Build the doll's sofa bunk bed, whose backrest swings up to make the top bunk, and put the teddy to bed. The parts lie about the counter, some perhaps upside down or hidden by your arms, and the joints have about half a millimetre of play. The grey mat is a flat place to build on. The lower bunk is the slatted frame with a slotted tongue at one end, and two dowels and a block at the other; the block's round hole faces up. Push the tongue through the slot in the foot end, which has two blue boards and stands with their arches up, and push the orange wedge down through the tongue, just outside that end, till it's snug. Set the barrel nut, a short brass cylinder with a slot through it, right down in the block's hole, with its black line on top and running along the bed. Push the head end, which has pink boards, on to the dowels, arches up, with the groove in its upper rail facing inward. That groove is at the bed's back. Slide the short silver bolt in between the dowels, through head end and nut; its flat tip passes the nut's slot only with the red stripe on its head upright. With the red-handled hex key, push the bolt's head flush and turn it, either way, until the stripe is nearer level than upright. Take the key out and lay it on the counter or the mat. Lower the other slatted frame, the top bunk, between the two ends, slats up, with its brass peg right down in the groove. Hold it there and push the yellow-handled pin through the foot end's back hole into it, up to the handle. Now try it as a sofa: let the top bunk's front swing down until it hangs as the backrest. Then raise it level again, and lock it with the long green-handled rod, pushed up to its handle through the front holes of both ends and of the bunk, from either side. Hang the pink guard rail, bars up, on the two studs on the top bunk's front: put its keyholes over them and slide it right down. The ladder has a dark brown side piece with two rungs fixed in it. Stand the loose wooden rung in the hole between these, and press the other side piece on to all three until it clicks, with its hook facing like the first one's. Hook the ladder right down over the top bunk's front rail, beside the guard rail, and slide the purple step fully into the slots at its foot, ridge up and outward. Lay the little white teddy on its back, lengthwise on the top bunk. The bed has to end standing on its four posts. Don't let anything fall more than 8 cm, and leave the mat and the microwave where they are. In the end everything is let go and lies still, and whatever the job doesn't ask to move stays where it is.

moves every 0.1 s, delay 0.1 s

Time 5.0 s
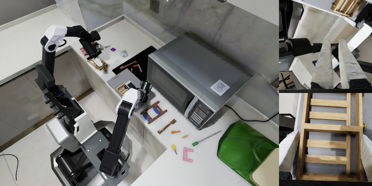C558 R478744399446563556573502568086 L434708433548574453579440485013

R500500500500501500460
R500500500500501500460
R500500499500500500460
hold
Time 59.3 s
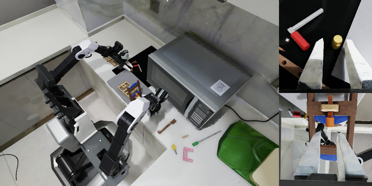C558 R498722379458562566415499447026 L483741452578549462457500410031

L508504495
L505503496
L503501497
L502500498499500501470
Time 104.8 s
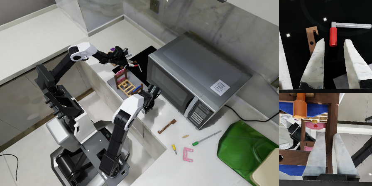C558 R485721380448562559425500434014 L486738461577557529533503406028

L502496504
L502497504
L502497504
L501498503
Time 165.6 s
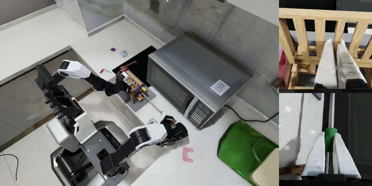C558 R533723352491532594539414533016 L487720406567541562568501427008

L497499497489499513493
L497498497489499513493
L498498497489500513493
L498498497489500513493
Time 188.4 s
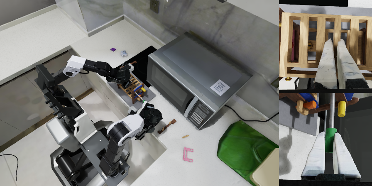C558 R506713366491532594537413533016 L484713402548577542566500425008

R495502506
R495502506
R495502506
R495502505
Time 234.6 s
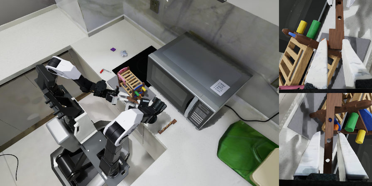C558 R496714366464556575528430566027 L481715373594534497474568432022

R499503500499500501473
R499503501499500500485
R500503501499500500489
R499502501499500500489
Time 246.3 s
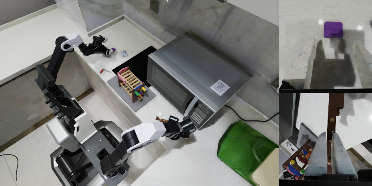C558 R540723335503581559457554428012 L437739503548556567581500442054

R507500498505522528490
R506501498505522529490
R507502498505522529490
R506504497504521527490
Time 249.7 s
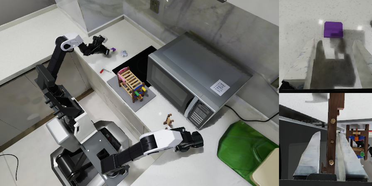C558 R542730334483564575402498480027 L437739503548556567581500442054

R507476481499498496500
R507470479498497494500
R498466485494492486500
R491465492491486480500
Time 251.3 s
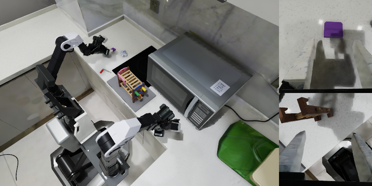C558 R533718328545587522490529405069 L437739503548556567581500442054

R502509521485485473500
R503506522487487476500
R502507517490491484500
R500508512493494490500
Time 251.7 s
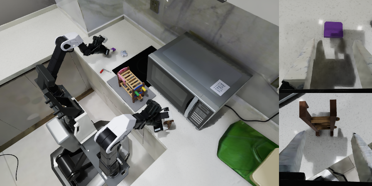C558 R536719335570569517515508402069 L437739503548556567581500442054

R500506507495496494500
R500505504497498497500
R500503501
R500502500
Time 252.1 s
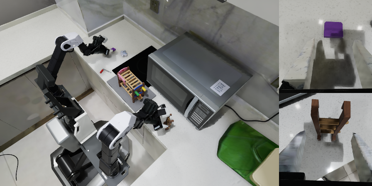C558 R536720337575564516520501402069 L437739503548556567581500442054

hold
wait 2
R504510502 L502506503
R509517504501500501500 L504511506501501500500
R507517502 L503510505
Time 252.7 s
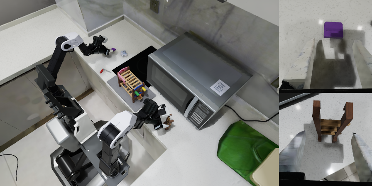C558 R537721338576563517521502402069 L437740504548556567581500442054

R509515500 L503511506
R510511502 L504510508501501499500
R509509502 L503508507
R508508502 L502508505
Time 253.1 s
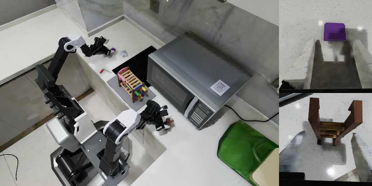C558 R540726338575565516520501402069 L439744506548556567581500442054

R508506502 L503504505
R509505502 L504503505
R507504502 L503503504
R505502502 L503504504
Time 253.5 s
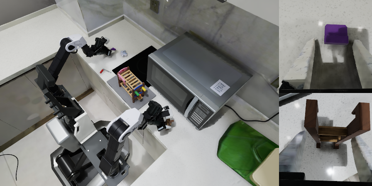C558 R542729339574565516520501402069 L440745508549555568581500441054

R503500501 L503505504
R502499501 L503505505
R502498501 L502504504
R502498501 L501502502
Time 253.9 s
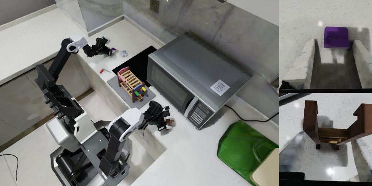C558 R543729339574565516520501402069 L441747509549555568581500441054

R502499500
R501499500500500499460 L500501500499500500460
R500500500500500500460 L500501500499500500460
R500500500500500500460 L500501500500501500460
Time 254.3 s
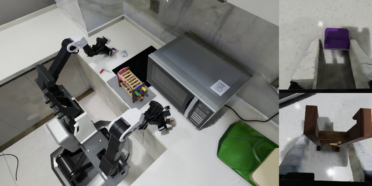C558 R543729339575564516520501402051 L441747510549555568581500441039

R500501500500500500460 L500501500500501500466
R500500500500500500460 L499501499500500501466
R500500500500500500460 L500501499500500501466
R500500500
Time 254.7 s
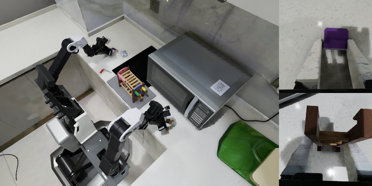C558 R543729339575564516520501402046 L441747510549555567581500441035

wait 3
R499490500 L500490500
R499479500 L500480500
R483475499501498500490 L501474487501502499490
R469474500503497499490 L504470476502504498490
R448481499502494499490 L503478454502507498490
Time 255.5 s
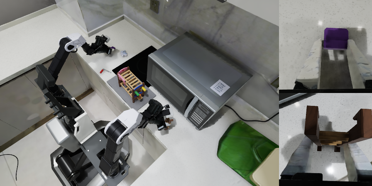C558 R540725339574566516521501402046 L441741508550555567580500440035

R435488497501492500490 L503487440502510499490
R427492498501489501490 L501492431501510500490
R426493500501488501490 L500490430500510499490
R428494513501486501490 L500488430501511499490
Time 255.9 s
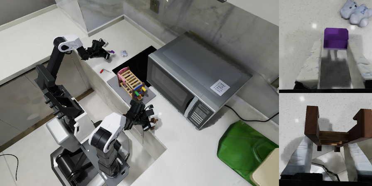C558 R513723338570567523530502405046 L442734483559552561571501430035

R431495526501483501490 L500488431502511499490
R440495543501483500490 L500489430501510499490
R449494556500485500490 L500489429500511498490
R458498564499487500490 L500488430501511498490
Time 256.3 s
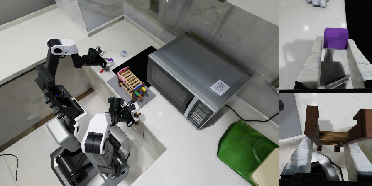C558 R493721349565568535545503411046 L442730461567550555563501422035

R464502566498489500490 L500488431501511498490
R470505565498491499490 L500489437501510498490
R473506564498492499490 L500490445500509498490
R478508554498493499490 L499493458500507499490
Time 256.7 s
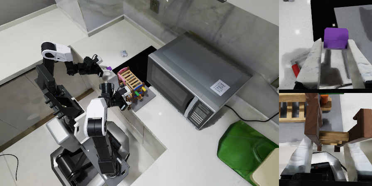C558 R482719373559568544557504418046 L442726437575547546553500415035

R482509545498495500490 L498495468500506499490
R493509529498497500490 L498498483500503500490
R502507519 L498499493
R505505509 L498499498
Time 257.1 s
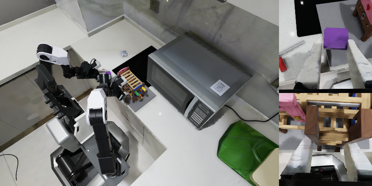C558 R477721389557568546562502421046 L442725427578547542547500412035

R504502506 L499498499
R501501503
hold
hold
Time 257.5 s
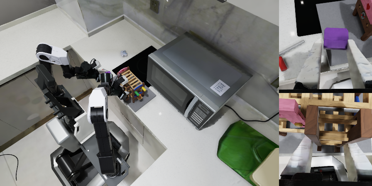C558 R478722390557568546561501421046 L442724427578547542547500412035

hold
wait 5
R503501501501500499490
R505503502502500498490
R504503500
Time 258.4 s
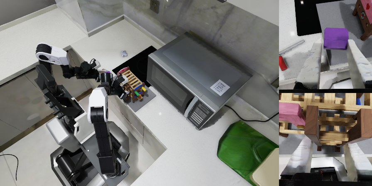C558 R479721392557567548562503422046 L441724426578547542547500412035

R503506498
R502506500
R502506499
R502505498
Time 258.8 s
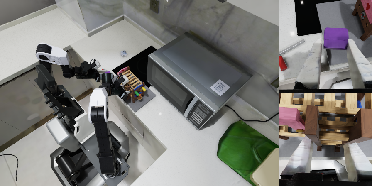C558 R479722392558566548562503421046 L441724426578547542547500412035

R501504498
R501503498
R500503498
R500502498
R500502498
hold
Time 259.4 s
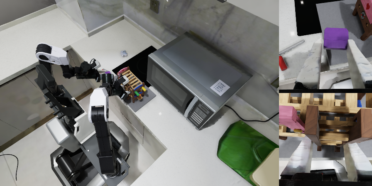C558 R480723392558566547562502421046 L441724426578547542547500412035

hold
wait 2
R501501501
R501502501
R501504501
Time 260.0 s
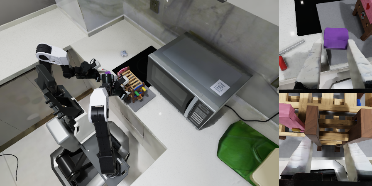C558 R480723392558566547562502421046 L441724426578547542547500412035

R501504501
R501505500
R501506500
R500508500
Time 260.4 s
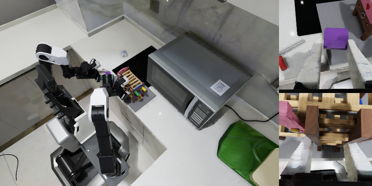C558 R480725392558566548562502421046 L441724426578547542547500412035

R500509499
R500507499
R500503500
R500503499
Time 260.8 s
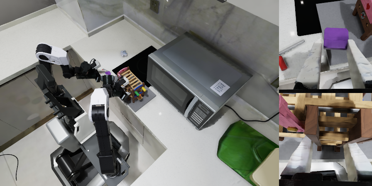C558 R480726392559566548561502421046 L441724426578547542547500412035

R500503500
R500503500
R500503499
R500503500
R500503500
R500502499
R500502499
R500502500
R500502500
R500502500
R500502499
R499499500
R499496500501500500490
R499496500501500500514
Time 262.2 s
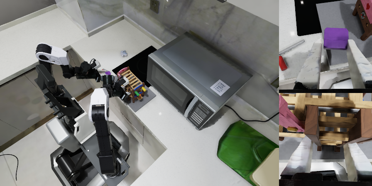C558 R480726392559566547561502421046 L441724426578547542547500412036

R499497500501500500513
R499497500501500500511
R500494501
R500492502
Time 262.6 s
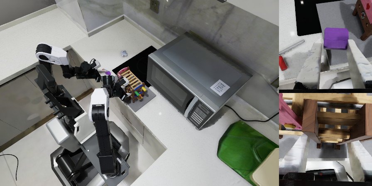C558 R480728392558567547562502421057 L441724426578547542547500412036

R500491502
R500492502
R500494501
R495489497
R489485492
R486479485500498501500 L506501491499499500490
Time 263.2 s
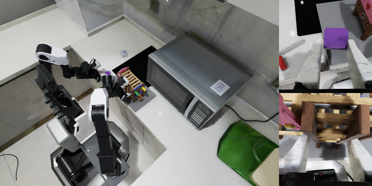C558 R479726391558566547561502421057 L441724426578547542547500412036

R487475480499495502500 L512501482497498501490
R502486463498487504500 L523501467496498503490
R514499450496480507500 L533497457495496503490
R531508446499476505500 L541496444496496503490
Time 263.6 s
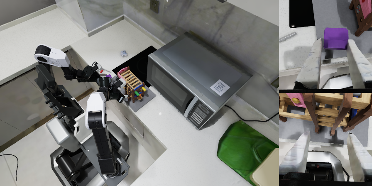C558 R476722381548571552572501431057 L444727419572553544553498415036

R539508455504472503500 L545496438497496503490
R542510474507475498500 L545507436499497502490
R543512489508480495500 L543518439500497500490
R534512501507485496500 L535527448501499500490
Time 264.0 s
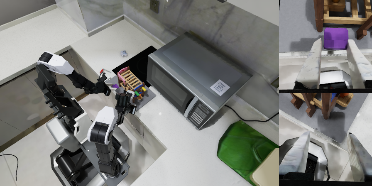C558 R487725369522568569594503467057 L458728398566557549561497421036

R529516501503491497500 L529529457502499500490
R516513499500496499500 L522521474
R507509498 L518513484
R501505499 L512504493
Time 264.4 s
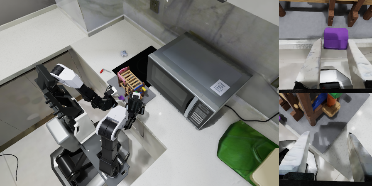C558 R496728370516564576598501479057 L467739383564557551562500421036

R499503500 L509501496
R500503499 L505500498
R500503499 L504499498
R500502499 L504498499
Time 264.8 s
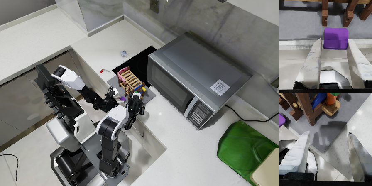C558 R496729370516564575598501479057 L468739383565557551562500422036

L504498499
L504498499
L504498499
L503499499
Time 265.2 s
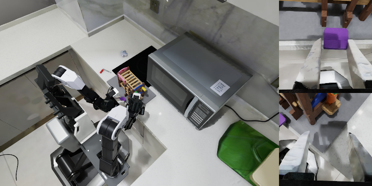C558 R496729370516564575598501479057 L469739382565557551562499422036

hold
hold
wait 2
L501500503502499500490
L502500506503499500490
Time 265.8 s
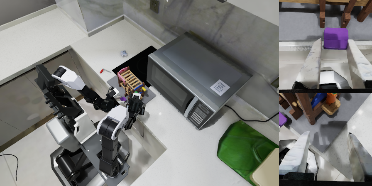C558 R496729370516564575598501479057 L469739382565556551562499422036

L502501505
L503501504
L504500504
L503500503
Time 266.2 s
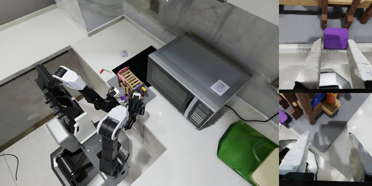C558 R496729369516564575598501479057 L470739384564555553563501422036

L502500501
hold
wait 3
L502499501
L503499502
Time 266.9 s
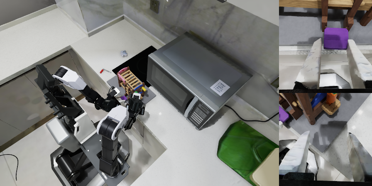C558 R496729369516564575598501479057 L471739384564555553563501422036

L503500503
L503500502
L504500503
L506500504
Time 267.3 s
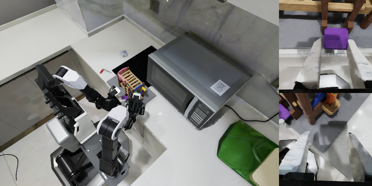C558 R496729369516564575598501479057 L472739385565555553563501422036

L506500505
L506500505
L505500504
L505500504
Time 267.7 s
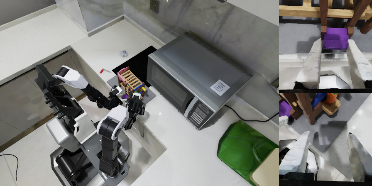C558 R496729369516564575598501479057 L474739387564555553563501422036

L506500504
L505499503
L502500502
hold
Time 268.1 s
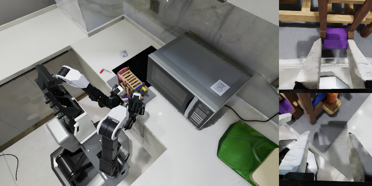C558 R496729369516564575598501479057 L475739388565555553563501422036

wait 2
L501499501500500500514
L500500501500500500512
L500500501500500500510
hold
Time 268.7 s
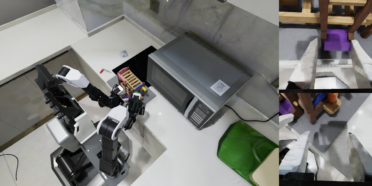C558 R496729369516564575598501479057 L476739388565555553563501422046

hold
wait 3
L493495494
L487490489
L478486496499501502500
